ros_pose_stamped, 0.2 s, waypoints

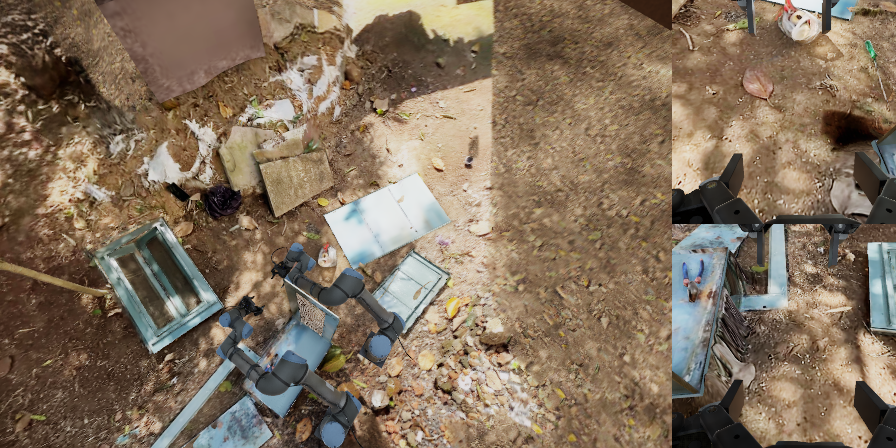R 761 -260 325, 10 76 -64, 99 -13 0, 87. L 785 -100 334, -10 -66 -75, -99 16 -1, 87. Camera 129 15 2518, 22 -35 -91, -85 -53 0
right_pose: {position: {x: 0.7614, y: -0.2596, z: 0.3247}, orientation: {x: -0.682, y: -0.598, z: -0.318, w: 0.278}}
right_gripper: {position: 0.0871}
left_pose: {position: {x: 0.7849, y: -0.0999, z: 0.3343}, orientation: {x: 0.604, y: -0.713, z: 0.233, w: 0.269}}
left_gripper: {position: 0.0869}

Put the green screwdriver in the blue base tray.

right_pose: {position: {x: 0.7613, y: -0.2598, z: 0.3247}, orientation: {x: -0.682, y: -0.598, z: -0.317, w: 0.278}}
right_gripper: {position: 0.0876}
left_pose: {position: {x: 0.7828, y: -0.1390, z: 0.3479}, orientation: {x: 0.599, y: -0.716, z: 0.230, w: 0.274}}
left_gripper: {position: 0.0876}
